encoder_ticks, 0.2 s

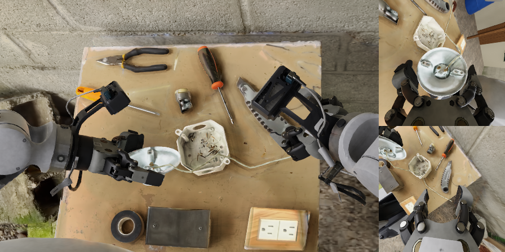R joints -55 -20 28 -114 -36 -8 26, 370 -163 143, 40 58 -71, 82 -57 0, 67. L joints 68 -47 -42 -94 11 -19 -44, 300 65 89, 3 -80 -60, -54 -52 66, 115. Camera 106 -192 956, 29 22 -93, 9 -98 -20
1427,1819,2369,746,1639,1955,2341,67,2825,1508,1573,979,2177,1834,1546,115

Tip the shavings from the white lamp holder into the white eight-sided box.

1427,1819,2369,746,1639,1955,2341,68,2850,1538,1568,978,2269,1740,1639,109
